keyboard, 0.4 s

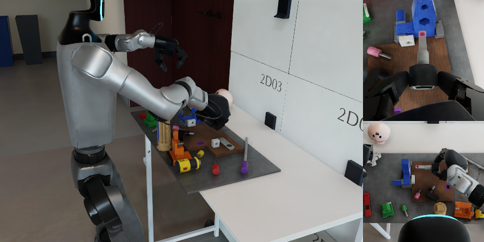R 97 437 1019, -20 75 63, 96 1 29, 34, tips -16 64 128, -17 107 125, -50 44 58. L -32 316 1205, 17 99 1, 98 -17 12, 37, tips 11 60 124, 12 105 131, 46 41 54. Camera 514, 0 40 92, 100 -1 0

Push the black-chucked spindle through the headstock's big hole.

R> d2 r1 w14 i2 q4 x34 L> z5
